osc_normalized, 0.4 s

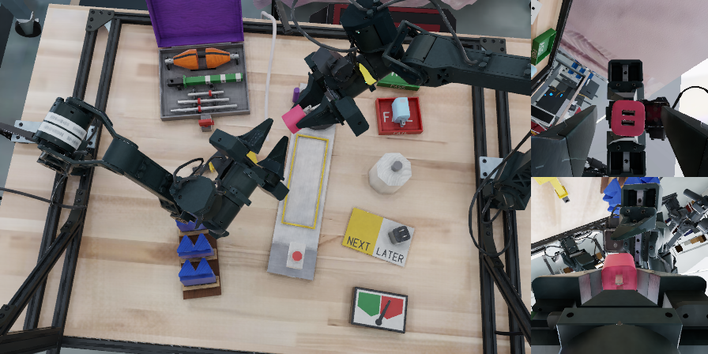R 57 -12 224, -54 77 -35, -81 -35 47, 33. L 29 28 206, 86 -51 8, 24 53 81, 53. Camera -258 27 964, 26 2 -97, 8 -100 0

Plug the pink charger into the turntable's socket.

[0.000, 0.000, 0.000, 0.000, 0.000, 0.000, 0.30, 0.032, -0.052, 0.025, -0.005, 0.003, 0.000, -0.30]
